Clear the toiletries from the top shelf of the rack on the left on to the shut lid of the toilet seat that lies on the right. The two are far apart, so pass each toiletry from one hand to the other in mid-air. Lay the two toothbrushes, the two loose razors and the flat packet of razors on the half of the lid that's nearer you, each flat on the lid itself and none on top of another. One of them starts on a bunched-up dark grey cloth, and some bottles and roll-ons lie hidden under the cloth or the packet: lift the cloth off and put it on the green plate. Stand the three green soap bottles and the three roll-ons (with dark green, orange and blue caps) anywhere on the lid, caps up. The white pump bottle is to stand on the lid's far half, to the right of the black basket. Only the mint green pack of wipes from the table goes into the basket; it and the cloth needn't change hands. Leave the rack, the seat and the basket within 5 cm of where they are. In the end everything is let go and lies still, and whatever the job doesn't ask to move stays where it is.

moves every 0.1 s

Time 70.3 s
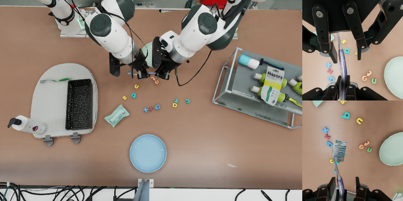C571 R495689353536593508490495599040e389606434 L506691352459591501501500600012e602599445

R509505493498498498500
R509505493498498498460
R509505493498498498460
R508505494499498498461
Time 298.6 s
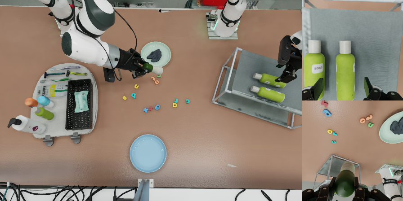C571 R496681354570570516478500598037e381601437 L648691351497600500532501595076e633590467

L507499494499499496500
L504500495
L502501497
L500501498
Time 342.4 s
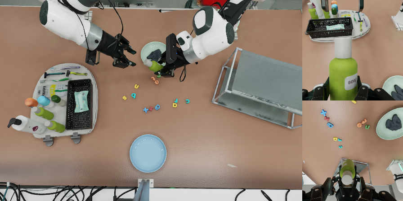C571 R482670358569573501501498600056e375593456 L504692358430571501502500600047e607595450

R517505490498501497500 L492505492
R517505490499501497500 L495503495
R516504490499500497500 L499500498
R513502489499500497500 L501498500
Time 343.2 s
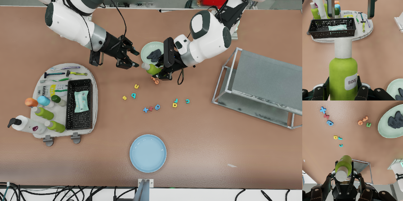C571 R486672358570572500501499600056e376593455 L502693356429571500500500600047e605597447

R507499491 L502498503
R504499493 L502498503
R502499496 L502498503
L502498503
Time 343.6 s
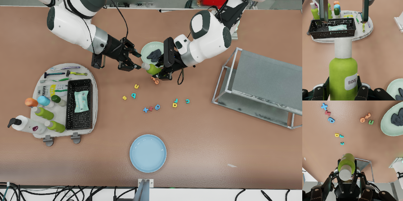C571 R488672356571570500501499600056e377594452 L502693356429571500501500600047e605597447

R498498501 L502498504
R498499502 L502499504
R498499502 L502500504
R498500503 L502501503
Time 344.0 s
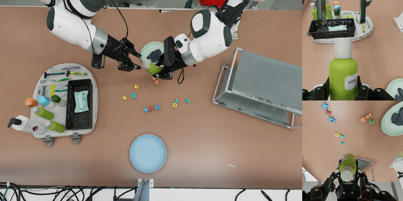C571 R488672355571570500502499600056e377594452 L502693356429571500501500600047e606596448

R498500503 L502501502
R498500503
R498500503
R498500503
R498500503
R504506503
R509512503
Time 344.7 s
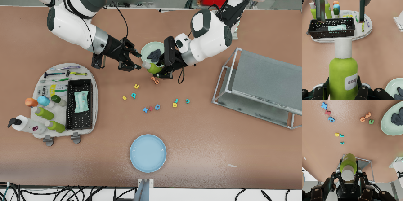C571 R488672356571570500501499600056e377594452 L503693357429571500501500600047e606596448

R513516503
R512514500
R513515497
R513514495499500500500
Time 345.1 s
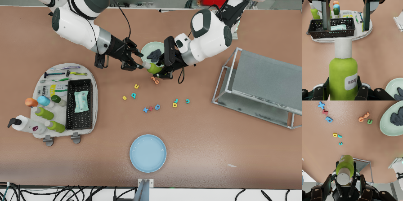C571 R490675358571570500501499600056e378595451 L503693357429571500501500600047e606596448

R513513495
R514513495
R514512495
R515511495
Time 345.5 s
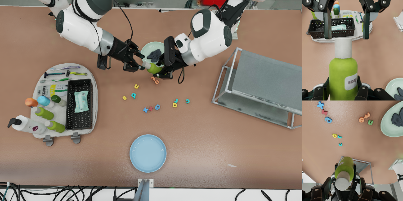C571 R492678358571571500501499600056e378595450 L503693357429571500501500600047e606596448

R515510494
R513508494
R512505493
R510503493
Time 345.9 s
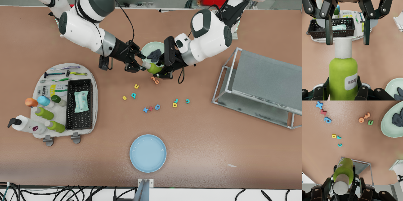C571 R493680358571571500501499600056e379596449 L503693357429571500501500600047e606596448

R510502493
R510502493499500499460
R509503493499500499460
R509503494500500499460
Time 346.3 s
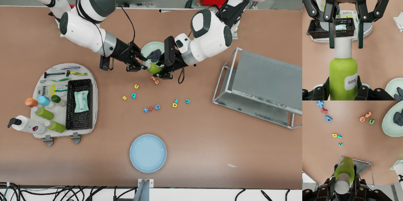C571 R494679357571570499501500600034e380596448 L503693357429571501501500600047e606596448

R506503495500500500460
R504503500501499500473 L499499498
R503502501501499500473 L497499500
R501502503501500501473 L496499501
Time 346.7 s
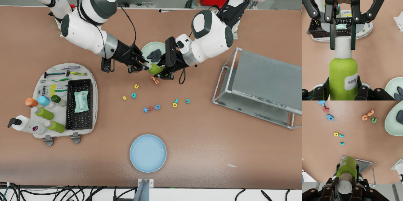C571 R495680356571570499501500600027e380597447 L504693356429571500500500600047e606596448

R500502503 L495499501
R500501503 L495498501
R500501503 L495498501
R500501503 L495498501
R500501503 L495498501
R500501503 L495498501
R500501503 L495498501
R500501503 L495498501
R500501503 L495498501
R500501503 L495498501
R500501503 L495498501
R500501503 L495498501
R500501503 L495498501
R500501503 L495498501
R500501503 L495498501
R500501503 L495498501
R500501503 L495498501
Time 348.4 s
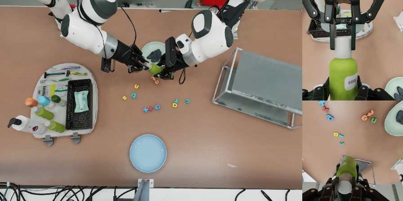C571 R495680356571570499501500600027e380597447 L504693356429571501500500600047e606596448

R500501503 L495498501500501500523
R500502503 L495498501500501500523
R500502503 L495498501500501500523
R500501502 L497500501500500500516
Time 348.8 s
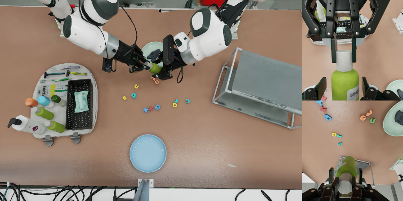C571 R496682357571570501500499600027e381597446 L500690357428570501502501600068e606596448

R497497498 L506508499
R494493495 L512512497502498498500
R494492495 L512512497502498498500
R494493496 L510511497
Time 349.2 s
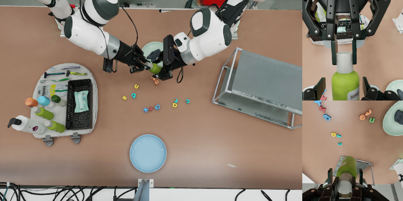C571 R497681357571570501501499600027e381597446 L502691357429570501501500600070e606596448

R494495498 L506508499
R495496500 L502504500
R496498502
R497499503
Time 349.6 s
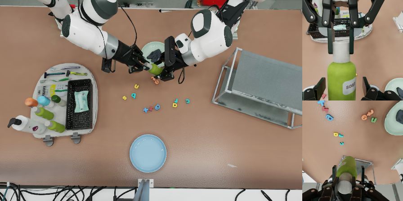C571 R496680355571570499501500600027e380597446 L503693357429571501501500600070e606596448

R485508504 L499499499
R472516503 L500499499
R467519503 L500498499
R460516499500498502490 L502497499
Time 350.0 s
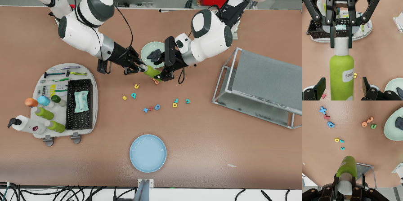C571 R489684355569572499503499600027e379596447 L503693357429571501501499600070e606596448

R458511497500498503490 L503495499
R456507494500498504490 L505494499
R465504496499497504490 L505494499
R464504495499497505490 L507491499
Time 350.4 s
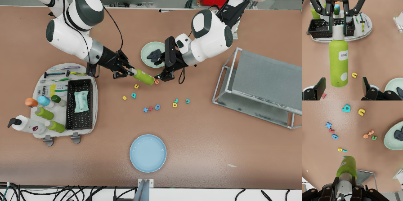C571 R477686351566575499503499600027e377595449 L503693356429571501500499600070e606596448

R463505494499497506490 L508489500
R458506491500497508490 L510487500
R466504493500498506490 L509487501
R465503492501499506490 L510486502
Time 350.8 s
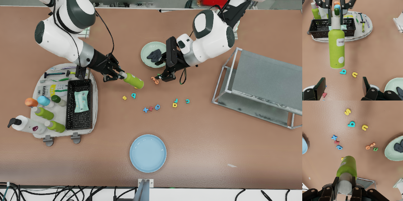C571 R465688348560580498502500600027e375595449 L504692356429570501500499600070e606596448

R464503492501499507490 L511485502
R459504490501499508490 L512485503
R468502493501499506490 L512487503
R467502491501499506490 L513487504
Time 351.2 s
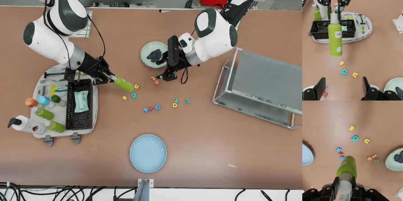C571 R454689344554584498502501600027e373594450 L506690355428570501500499600070e607595449

R466502490502498507490 L514488504
R461503487502498508490 L515487505
R471501489501499506490 L514489505
R469501487501499505490 L514489506
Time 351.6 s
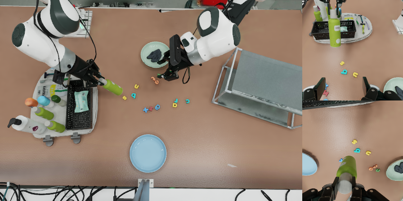C571 R442690341546589498502501600027e371594449 L507688355428570501500499600070e608595450

R468502487501499506490 L515489506
R463503485502498508490 L516488507
R471503487502499506490 L515490507
R471503485502499506490 L516489507
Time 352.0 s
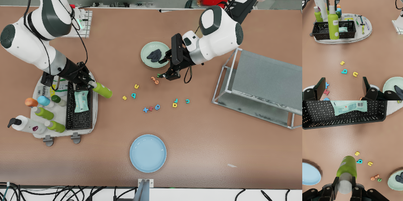C571 R431691337539592498503501600027e370594449 L509686355428570501500499600070e609595451

R469505484502498506490 L516489507
R464507482502498507490 L517489507
R473507483502498505490 L515490507
R472509481502498506490 L516490507
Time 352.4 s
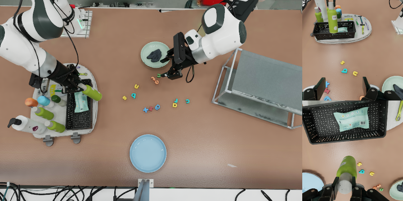C571 R419691334532595498503501600027e369594448 L510684355428570501500499600070e610594452

R470510480502498507490 L516489507
R465510478502498508490 L517489507
R474509481502498506490 L515490506
R472509480502498506490 L515490507
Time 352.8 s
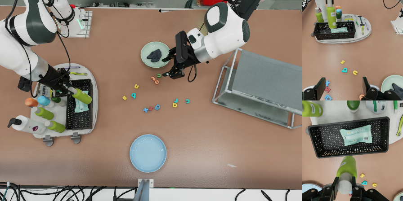C571 R408692330525597498503501600027e368595446 L512682355428570501500499600070e611593453

R470510479502498506490 L515489507
R464510478502498507490 L516489507
R472509480503498506490 L515490507
R471509480503498506490 L516490507
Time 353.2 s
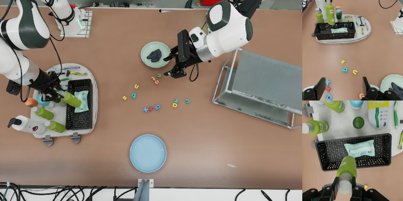C571 R397693326517598498504501600027e367596443 L514680354428570501500499600070e612593454

R469510479503498507490 L516490507
R464510477502498508490 L517489507
R473510480502498506490 L515490507
R471512480502498506490 L516489507
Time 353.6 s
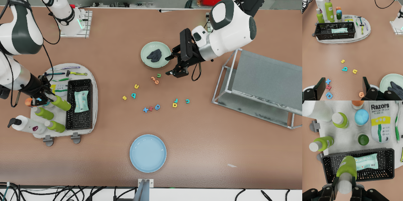C571 R386693321510600498504501600027e366598440 L516679354428570501500499600070e613593455

R469514479503497507490 L516489507
R466516479503497507490 L516489507
R473515481503497506490 L515491507
R484522484502497504490 L514491507
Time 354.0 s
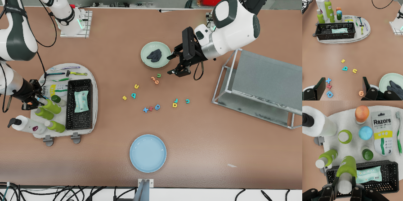C571 R375695318503600499505501600027e365599436 L517677354428569501500499600070e614592456

R493527488502496502490 L514492507
R499529490502496501490 L513493507
R501529490501496501490 L513493507
R500526490501496501490 L512493507
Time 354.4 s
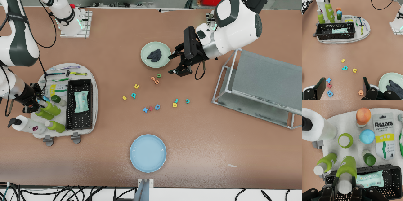C571 R374700317501600500505500600027e365601433 L518676354428569501500499600070e615592457

R500523491500496501490 L512494507
R500521492500496500490 L512494507
R500520493500496500490 L512494507
R500520495500496500490 L511494507
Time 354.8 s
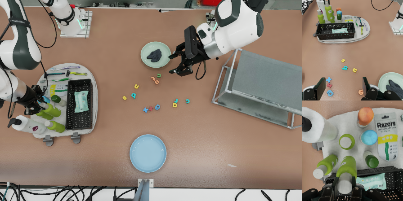C571 R373704316501600500505500600027e365602432 L519675354428569501500499600070e615592457

R501521495501496500490 L511494507
R501518496501496500490 L511495507
R502516495501496500490 L510495507
R502513495500496500490 L510496507
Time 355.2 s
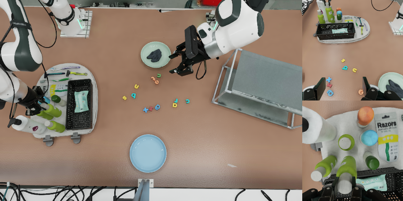C571 R373706316501600501505499600027e365602431 L519675355428570501500499600070e616592458

R502511495500496500490 L510496507
R502511495500496500490 L509495506
R502511496500496500490 L506496505
R502510496500496500490 L503498503
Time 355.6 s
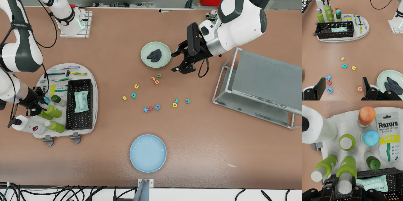C571 R373707315501600500504500600027e365603430 L522674356429571501501500600070e617591460

R502508497500497500490
R502504498 L499502499
R502500498 L498502498
R501497499 L498501497
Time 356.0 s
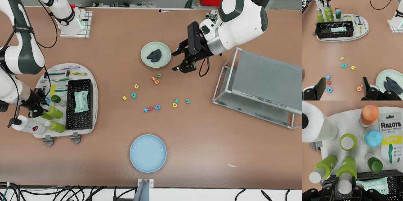C571 R373709315501600501502499600027e365604429 L522673357429571501501500600070e617591461

R501496499 L498501497
R500497499 L498501497
R500498500 L498501497
L498501497
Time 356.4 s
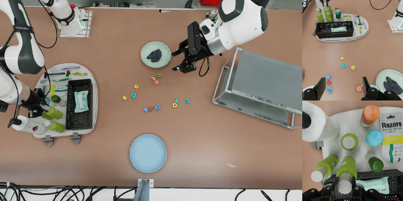C571 R373709314500600500502500600027e366604429 L522674357429571501501499600070e617591461

L498501497
L498501497
L498501497
L498501497
R500507502 L498501497
R500514502 L498500497
R500519502 L498500498
R500518501 L499500498
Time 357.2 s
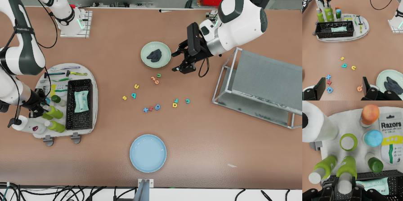C571 R373711315500600501502499600027e366604428 L522674356429571501501499600070e617591460

R501518500
R501516499
R501515499
R501514499
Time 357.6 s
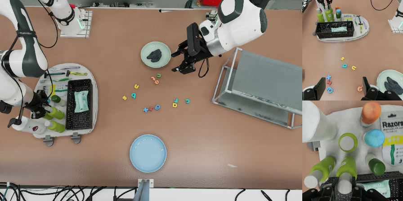C571 R373715315500600502502498600027e366605427 L522674356429571501501499600070e617591460

R501514499
R500514500
R500512500
R500510500
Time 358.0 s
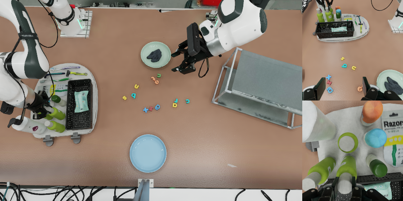C571 R373717315500600502502498600027e366606426 L522674356429571501501499600070e617591460

R501507500
R501505500
R501504500
R501504500
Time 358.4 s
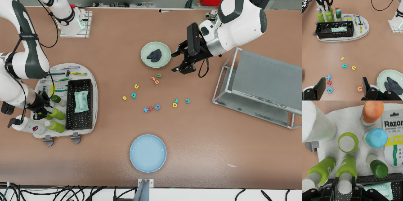C571 R373718314500600501502499600027e366606426 L522674356429571501501499600070e617591460

R501504500
R501503501500500500518
R501501501500500500518
R500500500500500500518
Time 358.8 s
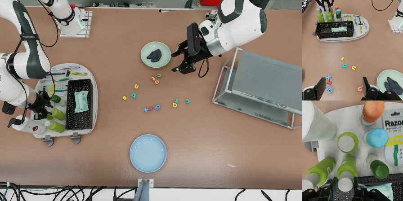C571 R373719314500600501502499600039e366606426 L522674356429571501501499600070e617591460

R500500500500500500512
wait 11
R500488501
R500476500
R500455500
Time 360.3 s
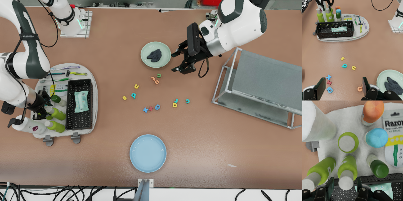C571 R373717314500600501502499600045e366605427 L522674356429571501501499600070e617591460

R500437500
R500425501
R500421502
R500427502
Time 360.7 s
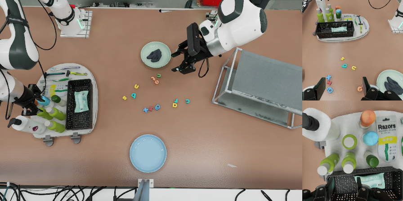C571 R373697314500600501502499600045e366602431 L522674356429571501501499600070e617591460

R500435501
R500458499
R500478498
R500493498
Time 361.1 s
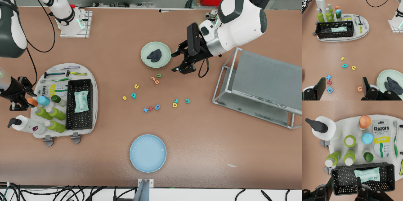C571 R373684315500600500502500600045e365600435 L522674356429571501501500600070e617591460

hold
hold
R500500498
R500500497
R500500497
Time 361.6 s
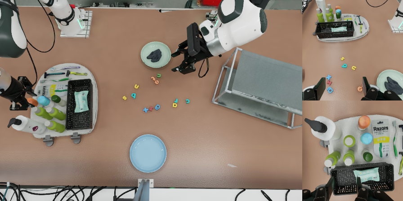C571 R373684315500600501502499600045e365600434 L522674356429571501501500600070e617591460

R500500497
R500500498
hold
hold
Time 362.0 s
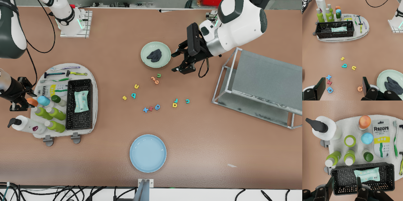C571 R373684314500600501501499600045e365601434 L522674356429571501501500600070e617591460

hold
hold
hold
hold
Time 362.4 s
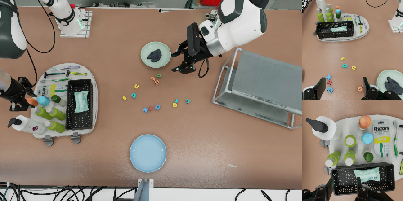C571 R374684314500600501501499600045e365601434 L522674356429571501501500600070e617591460

hold
hold
hold
hold
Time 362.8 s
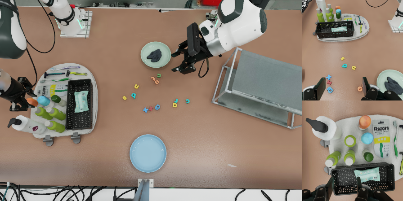C571 R374684314500600501501499600045e365601434 L522674356429571501501500600070e617591460

hold
hold
hold
hold
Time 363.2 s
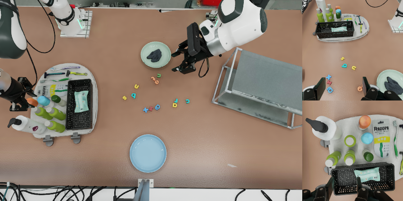C571 R374684314500600501502499600045e365601434 L522674356429571501501500600070e617591460

done
